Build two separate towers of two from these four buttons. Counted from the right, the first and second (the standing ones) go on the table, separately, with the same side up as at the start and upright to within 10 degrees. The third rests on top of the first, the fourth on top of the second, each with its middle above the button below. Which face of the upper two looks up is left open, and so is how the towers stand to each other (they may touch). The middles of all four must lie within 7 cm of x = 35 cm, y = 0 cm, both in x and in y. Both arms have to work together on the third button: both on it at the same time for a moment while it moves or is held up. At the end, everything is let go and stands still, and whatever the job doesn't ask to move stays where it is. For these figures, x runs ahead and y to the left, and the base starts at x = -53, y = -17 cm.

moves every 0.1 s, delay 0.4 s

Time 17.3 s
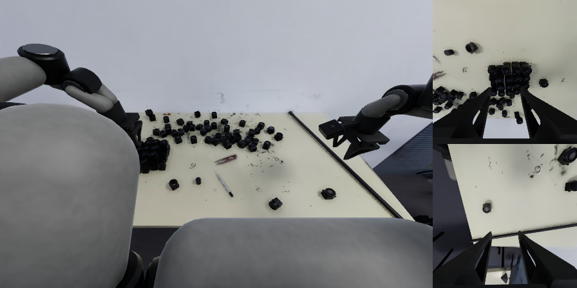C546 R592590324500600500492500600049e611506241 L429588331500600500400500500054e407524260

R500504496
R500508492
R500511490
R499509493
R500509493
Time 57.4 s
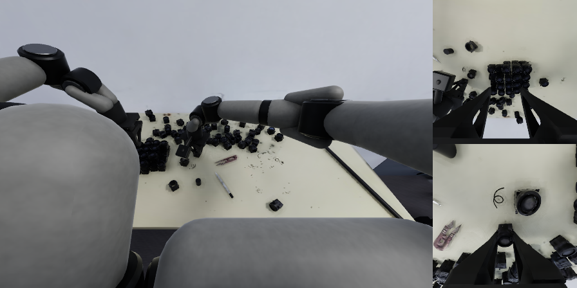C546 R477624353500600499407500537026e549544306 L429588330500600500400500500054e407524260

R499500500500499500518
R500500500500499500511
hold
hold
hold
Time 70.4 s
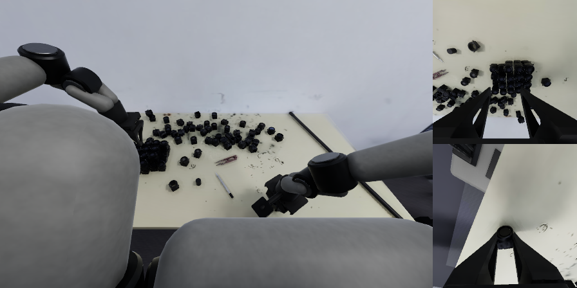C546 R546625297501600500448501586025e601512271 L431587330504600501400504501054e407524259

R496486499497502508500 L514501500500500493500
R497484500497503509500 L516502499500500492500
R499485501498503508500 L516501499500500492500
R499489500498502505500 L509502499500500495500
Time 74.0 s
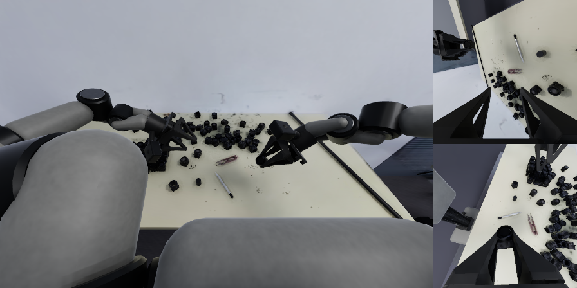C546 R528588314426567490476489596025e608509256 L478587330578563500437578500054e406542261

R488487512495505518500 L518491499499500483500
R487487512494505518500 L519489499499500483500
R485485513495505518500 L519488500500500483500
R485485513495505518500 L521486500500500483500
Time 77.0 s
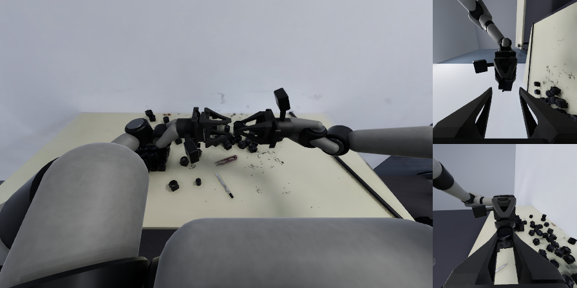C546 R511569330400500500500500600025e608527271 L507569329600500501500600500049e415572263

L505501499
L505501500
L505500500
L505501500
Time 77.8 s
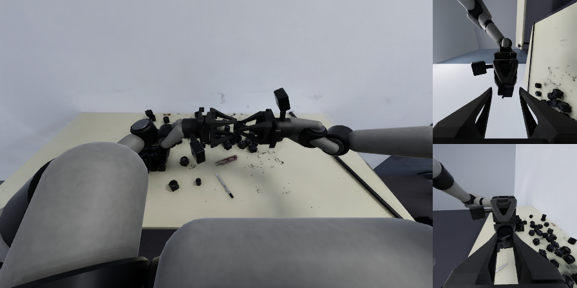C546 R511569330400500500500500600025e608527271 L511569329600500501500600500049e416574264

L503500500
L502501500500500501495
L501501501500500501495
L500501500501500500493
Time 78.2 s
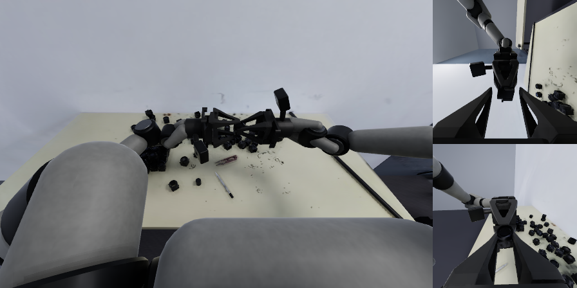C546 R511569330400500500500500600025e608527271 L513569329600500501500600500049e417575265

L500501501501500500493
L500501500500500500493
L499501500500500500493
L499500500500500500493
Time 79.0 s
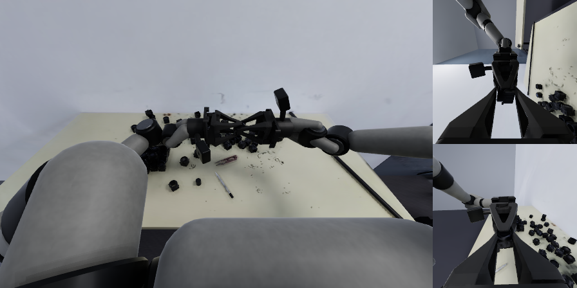C546 R511569330400500500500500600025e608527271 L514569329600500501500600501032e418575265

L500500500500500500495
L500500500500500500507
hold
hold
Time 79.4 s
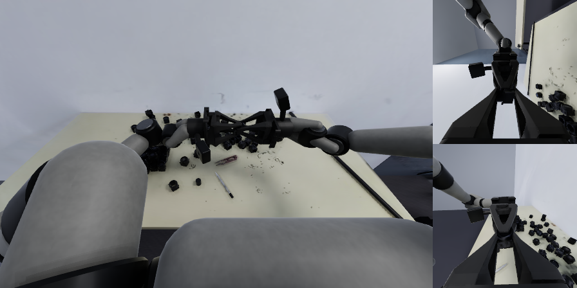C546 R511569330400500500500500600025e608527271 L514569329600500501500600501029e418575265

hold
R500500500500500500525
R500500500500500500525
R500500500500500500515 L500500500500500500507
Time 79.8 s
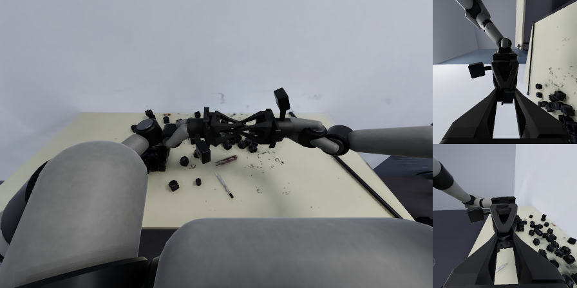C546 R511569330400500500500500600025e608527271 L514569329600500501500600501029e418575265

hold
hold
hold
hold
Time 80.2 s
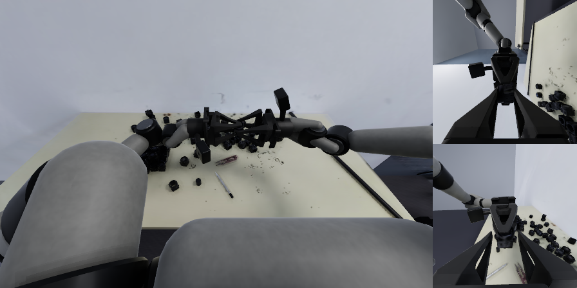C546 R511569330400500500500500600048e608527271 L514569329600501501499600501026e418575265

R506500500501499499500 L495500500
R512500500503497498500 L490500500500500501500
R516499500504497497500 L488500501500500502500
R514499501503498497500 L490500501
R513499500505496497500 L489500501499500503500
R513500501507494496500 L486500501499500505500
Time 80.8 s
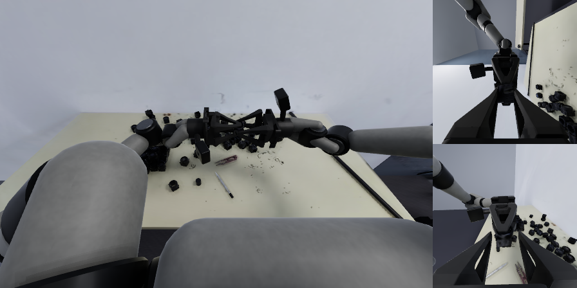C546 R512570330400501499499500600049e608527271 L513569329600501500499600501026e417574265

R514501501507493495500 L484502503500500508500
R514501501507493495500 L484501503501500508500
R512503502508493496495 L485502504501499508500
R511505503508493495495 L486504504500499508500
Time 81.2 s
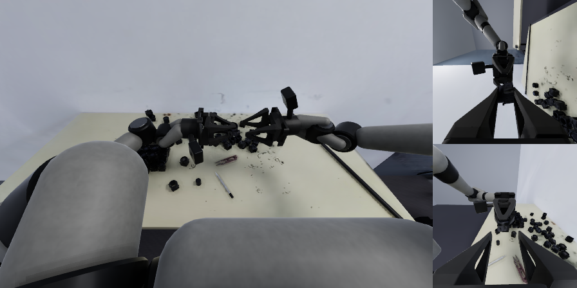C546 R517570330400505495495496600049e609525269 L509570329600504500496600500026e415571264

R510506503507493495500 L486505504500500508500
R508506502506493496500 L487504504500500507500
R506508504507492496500 L488505504500500507500
R505510504507492495500 L488506504500500508500
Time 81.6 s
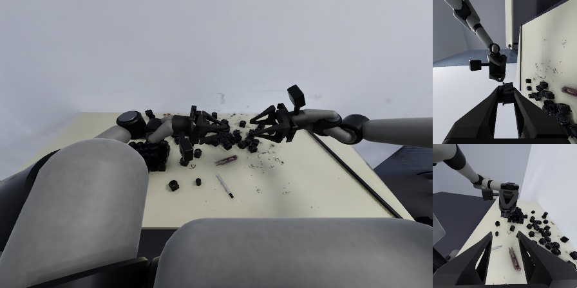C546 R523571332402513487486487598046e608525270 L503572330599515500485599501026e412564264

R504510505507492495500 L487506506500500509500
R504509503506493496500 L490505504500500507500
R503509504506493496500 L490505504500500507500
R502511504507492495500 L489507504500500508500
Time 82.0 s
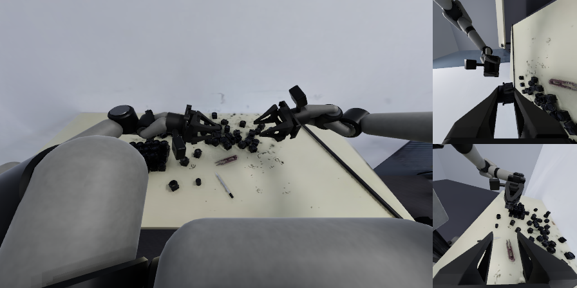C546 R527574334404522480476479595044e607527273 L498574331597525501475597501026e410559264

R502511506508491494500 L488508506500499509500
R501509503506493496500 L492506505500500507500
R501509504506493496500 L492506504500500507500
R503512504507491494500 L490507505500500508500
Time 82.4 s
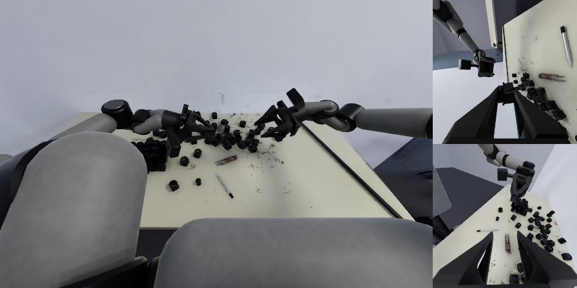C546 R529578337408530474466473590044e605529277 L493577333594535501465594501026e409555265

R502511506508491494500 L489507505500500509500
R500508503506493496500 L492505505500500506500
R501508503506493496500 L493504504500500506500
R503511505507492495500 L491507505500500508500
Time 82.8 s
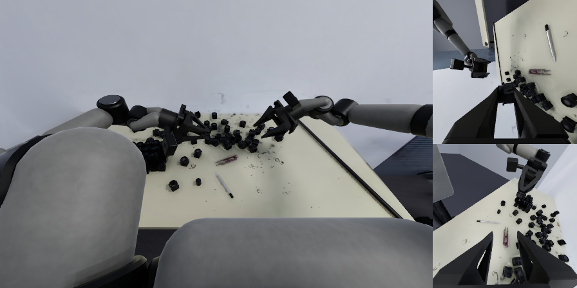C546 R530582340414540469455468584044e603531281 L490581335589545501455589501026e409552266

R503512507508491494500 L490507505501500510500
R500508502505493496500 L494503504501500506500
R500508502505493496500 L494504504500500506500
R503511505508491494500 L490509505500500509500
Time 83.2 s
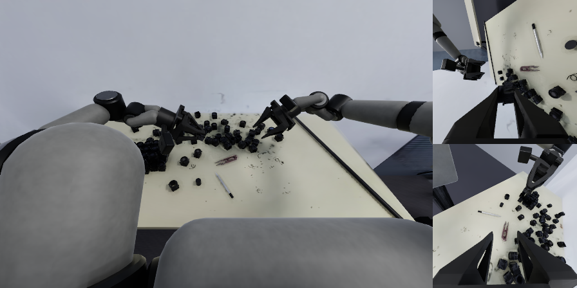C546 R531586343420549465445464576044e600534285 L486584337584554501446584500026e409550267

R503511506508491494500 L490507505500500510500
R501511505508490493500 L491506506501501510500
R502512506509490493500 L490506506501501510500
R502510505509491494500 L492505505500500509500
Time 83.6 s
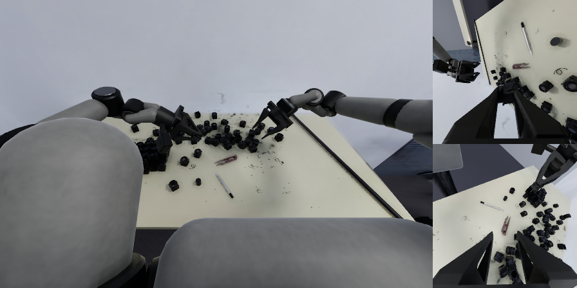C546 R532589345427557463436462567044e597536289 L482587338578563501437578500026e410547269

R502510505509490493500 L491506505500500510500
R503512506510489492500 L490507506501500511500
R501508506508491494500e484495510 L493504506501500509500
R502509505508491493500e482493510 L492505506500500509500
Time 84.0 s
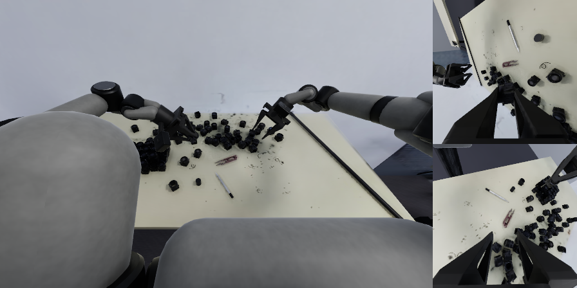C546 R533593348437568462425461554044e592537293 L478590340568573501427568500026e411545271

R503508508511489492500 L491507506500500511500
R499504506508491495500 L494504505501500509500
R499506506508491494500 L495503505501500509500
R504511507511488491500 L491507506500499513500
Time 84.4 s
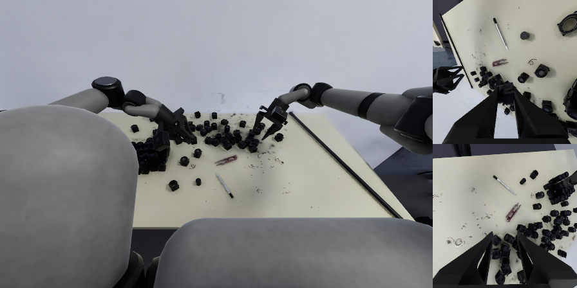C546 R535598351449578464416464540044e587538296 L474593342557582501418557500026e412542272

R501505504508492495500e491494504 L494504505500499509500
R499505503508492495500e493494503 L495502506501500508500
R505508506511489491500 L493506506501500511500
R501504504507491495500 L496504504501499508500
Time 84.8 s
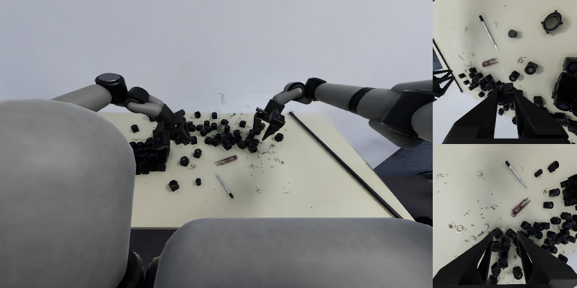C546 R536602353463588469408469523044e583537299 L471597343544590500410544501026e413540274

R497504502507491496500 L497503504501499508500
R500509502509489493500 L494506504500500511500
R500507501507491494500 L497504503500500509500
R502507502507493494500 L498503504501499508500
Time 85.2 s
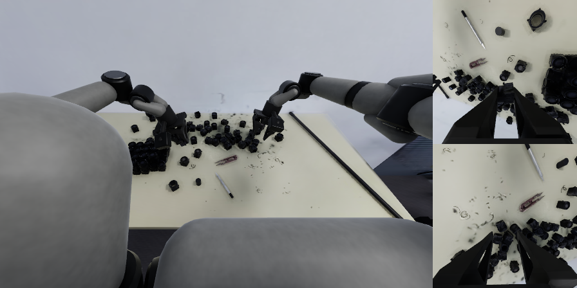C546 R538605356475594477403477509044e581536300 L468599345532595500405532501026e414539276

R503508502509491493500 L496504503501500510500
R501507501507492494500 L498504502501501509500
R502506502507493494500 L500503502501500509500
R503506503508492494500 L498504502500499510500
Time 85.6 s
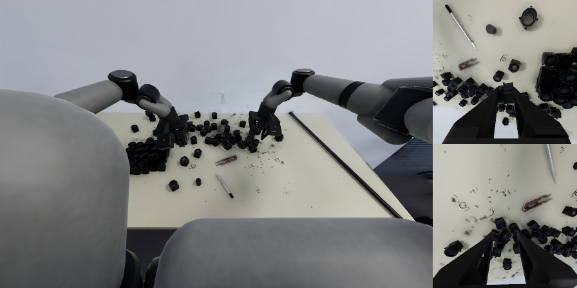C546 R537607357485598484401484494044e581537300 L466602345520598500402520500026e416538278

R501505501508492495500 L500503501500500509500
R502504500505496497500 L502500502501500505500
R502504500 L501501502
R503504501 L500502501
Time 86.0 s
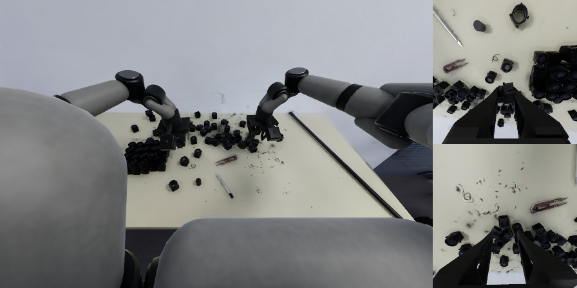C546 R537610358496600494402495481044e583540299 L464604346506600500400506500026e417537279

R501505500 L501504500
R500505500 L502504500
R500505501 L503505498
R500505501 L504505498
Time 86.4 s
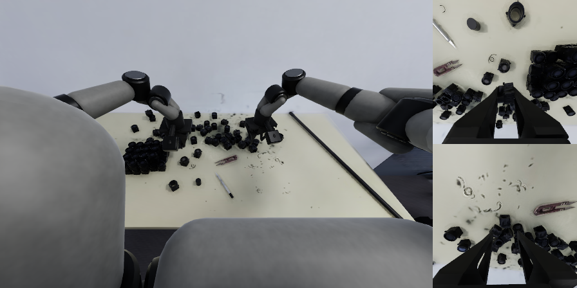C546 R537611358499600500403499476044e585542299 L463605346500600501400500500026e418537280

R501505500 L503505499
R500505500e497498501 L502506499
R499505500e496498502 L503506499
R500504501 L503506499
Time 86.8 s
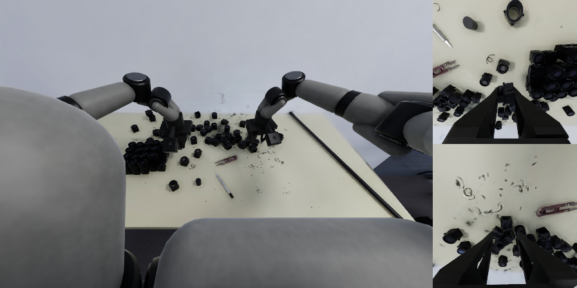C546 R538613358499600500403499477044e585543298 L463607346499600501400499500026e418538280

R501502502 L503504499
R501502501 L503502499
L503500500
L503499501
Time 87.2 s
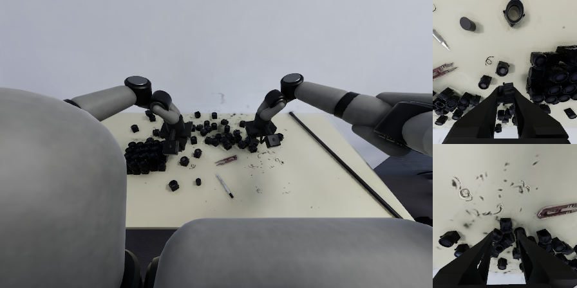C546 R538615358499600500403499476044e585543299 L462609346499600500400499500026e418539280

L503500500
L503500500
L502500500
hold
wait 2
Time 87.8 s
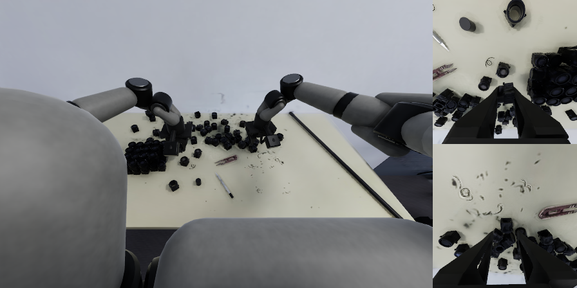C546 R538616358499600500403499476044e584543299 L463610345499600500400499500026e418539280

L501503498
L501506496
L501507494
L499505496
L499505496
L500506495
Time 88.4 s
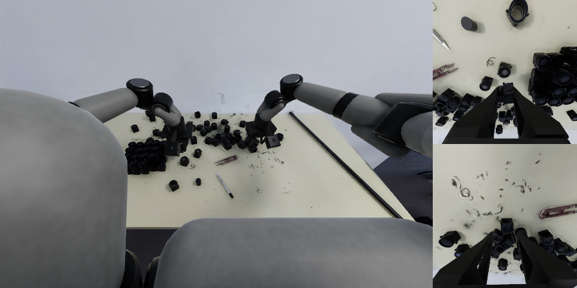C546 R538616358499600500403499476044e584544299 L464611345500600501400500500026e418540280

L500506494
L499505496
L498505497
L499505497
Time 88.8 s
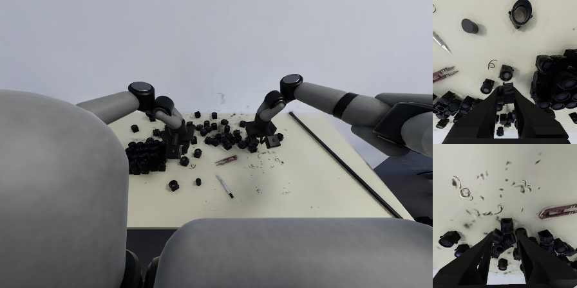C546 R538616358499600500403500476044e584544299 L465613344500600501400500500026e417541279

L499506496
L499506496
L499504497
L499503498
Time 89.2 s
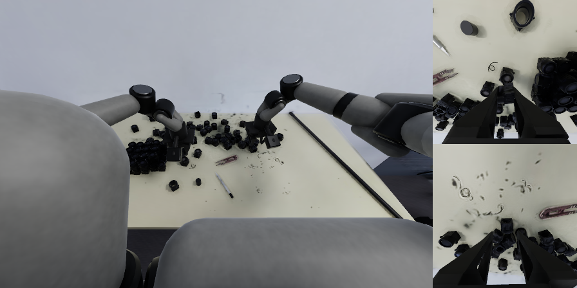C546 R538616358499600500403500476044e584544299 L465614343500600501400500500026e417542279

L499505499
L499506498
L499506498
L499506499
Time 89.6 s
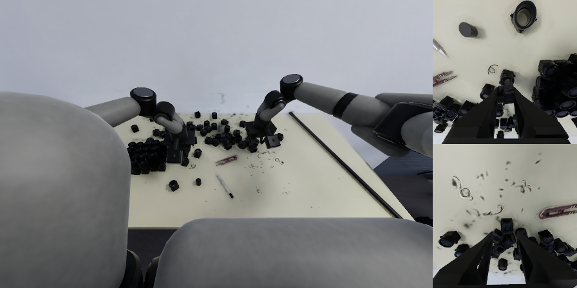C546 R538616358499600500403500476044e584544299 L465616343500600501400500500026e417542279

L499506499
L500505498
L500502499
hold
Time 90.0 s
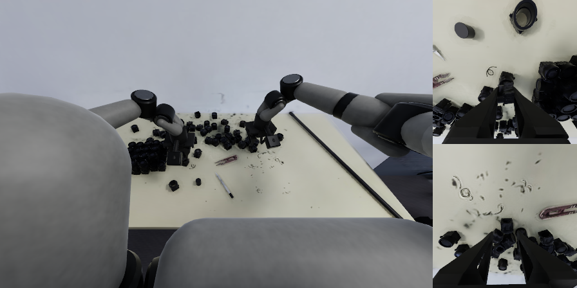C546 R538616358499600500403500476044e584544299 L465618342499600501400499500026e417543278

hold
hold
L499501499499500500518
L499500500500500500519
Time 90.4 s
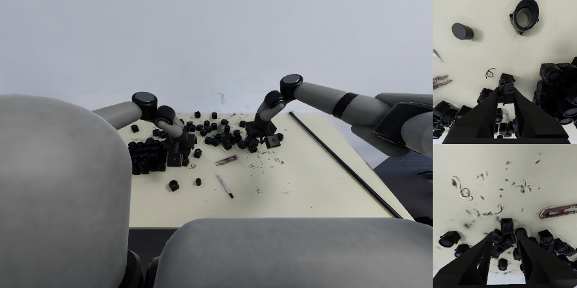C546 R538616358499600500403500476044e584544299 L465619342499600501400499500026e417544278

L499500500500500500511
hold
hold
hold
hold
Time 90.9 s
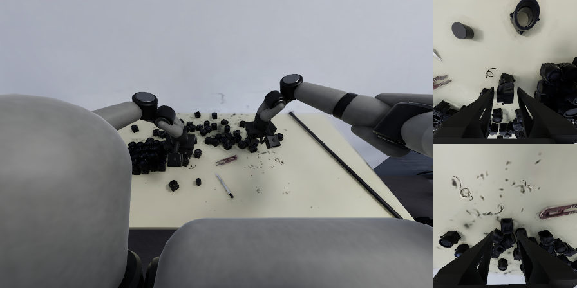C546 R538616358499600500403500476044e584544299 L465619342500600501400500500043e417544278

L500488500
L500476500
L493459501
L488450500
L473453498
L462460495
L455465494
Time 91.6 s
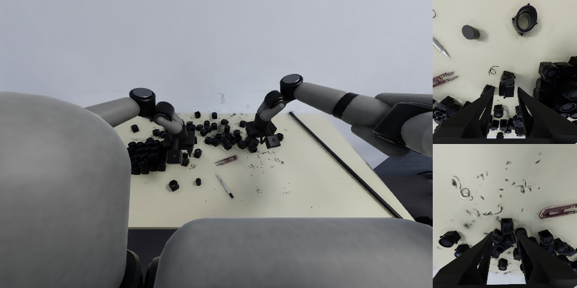C546 R538616358499600500403499476044e584544299 L465613342501600500400501499044e416541278

L454465496
L456464496
L457465495
L464471497
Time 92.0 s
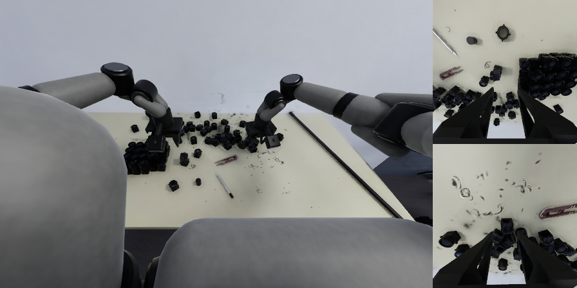C546 R538616358499600500403499476044e584544299 L455597339501600499400501501044e414529273

L472476498
L485487499
L495494501
hold
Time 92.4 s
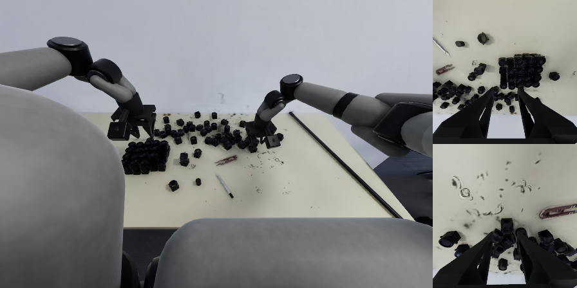C546 R538616358499600500403499476044e584544299 L438584337501600499400501500044e412521267

hold
L498498500
L498498500
hold
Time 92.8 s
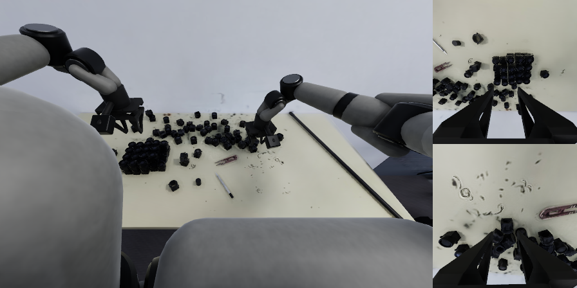C546 R538616358499600500403499476044e584544299 L432580336500600500400500500044e412518265

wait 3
R498503502
R497506503
R496508502499500500500
R498506501
R499505500499501499500
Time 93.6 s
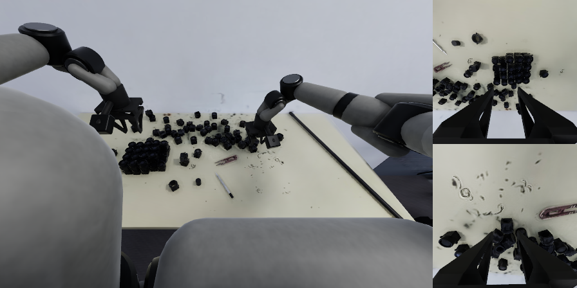C546 R538616359499600500403500476044e584544299 L432579336500600500400500500044e412518265

R500506499
R500506499
R501507500
R502505500
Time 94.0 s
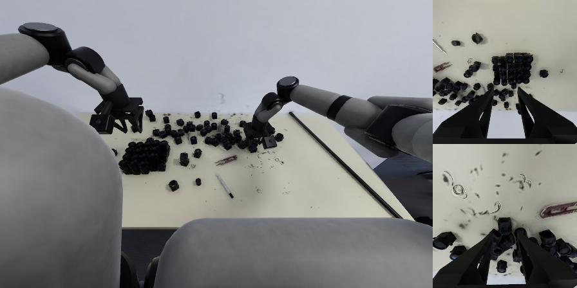C546 R537619360499600500403499477044e582546300 L432579336500600500400500500044e412518265

R501504500
R501504500e499496500
R501505499e499496500
R502504501
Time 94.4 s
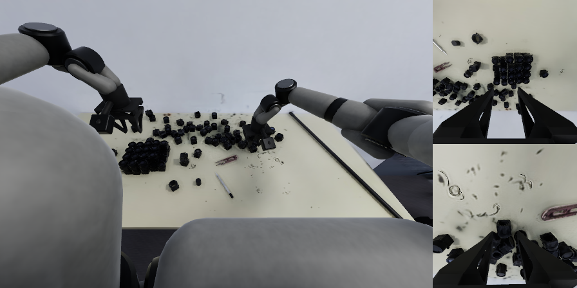C546 R536621360500600500403500477044e581547300 L432579336500600500400500500044e412518265

R501503502
R501504501
R501505500
R501506499
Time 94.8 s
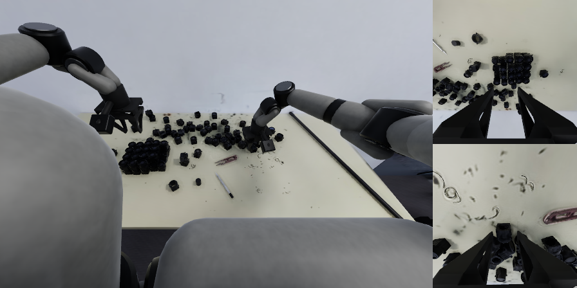C546 R537623359500600499403500477044e581547300 L432579336500600500400500500044e412518265

R501505499
R501503500
R501502501500501500495
R501501501500501500495
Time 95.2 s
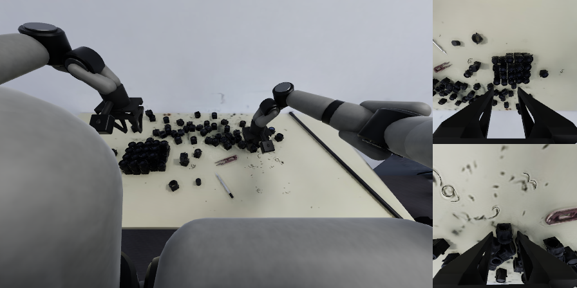C546 R537624360500600500403500477044e581548300 L432579336500600500400500500044e412518265

R501501500500501500493
R501500500500500500493
R501500500500500500493
R501500500500500500493
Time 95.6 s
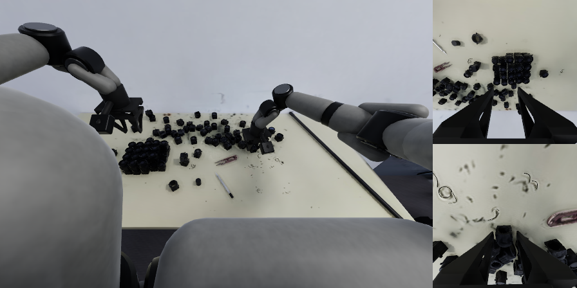C546 R537626360500600500403500477041e580549300 L432579336500600500400500500044e412518265

R501500500500500500493
R500500500500500500493
R500500500500500500493
R500500500500500500495
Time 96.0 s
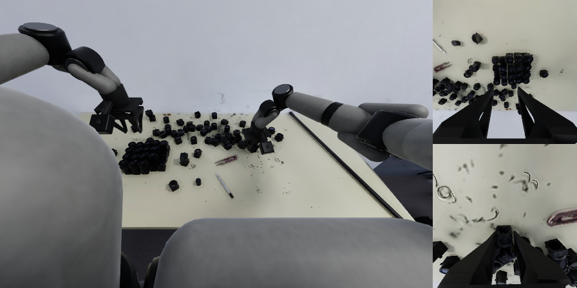C546 R536626360500600500403500478030e580549300 L432579336500600500400500500044e412518265

R500500500500500500495
R500500500500500500507
hold
hold
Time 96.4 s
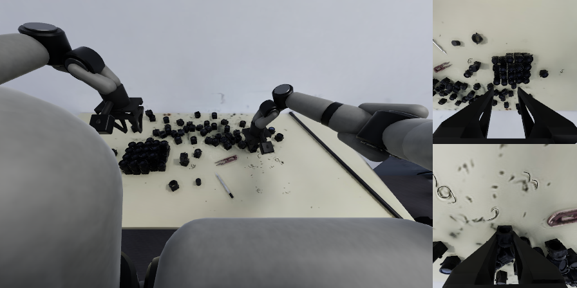C546 R536626360500600500403500478026e580549300 L432579336500600500400500500044e412518265

hold
R500486500
R500472500
R491458502501502500500
